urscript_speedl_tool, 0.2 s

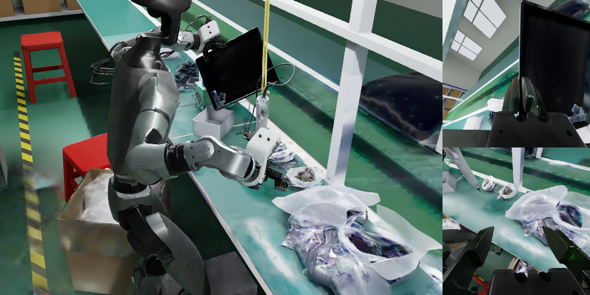R 101 555 806, 48 61 63, 77 5 -64, 82. L 7 469 1451, 82 24 51, 24 67 -71, 5. Camera 746, 0 51 86, 100 0 0

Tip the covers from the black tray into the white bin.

speedl(in_tool([0.000, 0.000, 0.000, 0.00, 0.00, 0.00]), a=5) # right
rq_move(0) # right
speedl(in_tool([0.001, 0.002, 0.001, 0.00, 0.00, 0.00]), a=5) # left
rq_move(255) # left
